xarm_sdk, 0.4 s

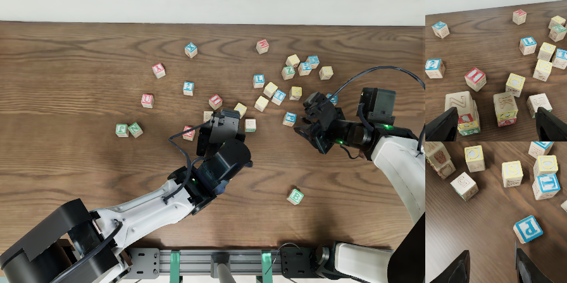R 338 -214 117, 44 51 -74, 74 -67 -2, 33. L 326 -9 145, 88 -18 -45, -20 -98 0, 58. Camera 62 34 787, 32 -2 -95, 0 -100 2
right.set_servo_cartesian([337.9, -214.0, 117.3, -178.4, -42.6, 46.6])
right.set_gripper_position(291)
left.set_servo_cartesian([326.3, -8.6, 144.7, -179.6, -63.2, -11.7])
left.set_gripper_position(510)

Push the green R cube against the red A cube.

right.set_servo_cartesian([363.6, -188.0, 106.5, -180.5, -37.5, 62.6])
right.set_gripper_position(179)
left.set_servo_cartesian([306.6, 52.4, 148.5, -179.9, -62.8, -22.6])
left.set_gripper_position(568)
